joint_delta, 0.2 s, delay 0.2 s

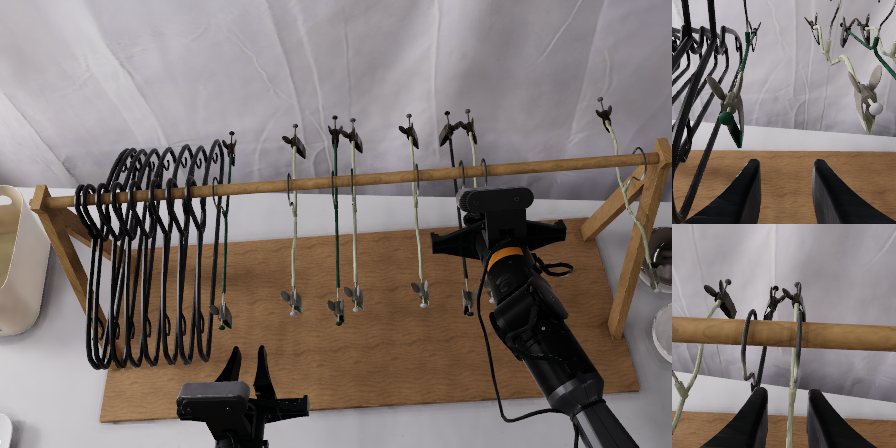R joints 19 109 -100 -38 26 43, 535 -93 340, 92 14 -38, 16 -99 1, 21. L joints -44 72 -26 -64 -53 39, 334 209 259, 99 9 -14, 9 -100 3, 27. Camera 10 -1 1075, 55 12 -83, 10 -99 -8

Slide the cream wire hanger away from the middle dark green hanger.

R484546448540485455501 L410593389425456554501
